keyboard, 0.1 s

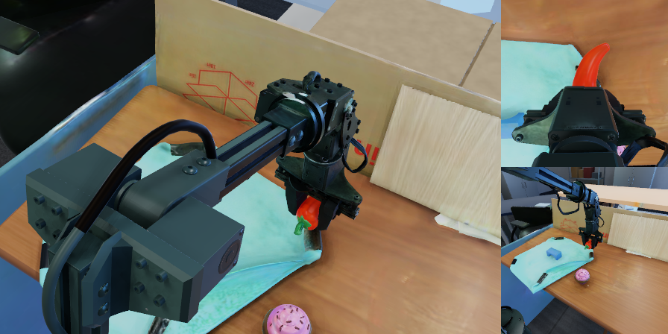R 69 499 360, -1 100 0, 82 1 -58, 25. Camera 569, 0 76 64, 100 0 0

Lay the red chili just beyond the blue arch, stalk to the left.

> a7 f1 w4 e4 x10
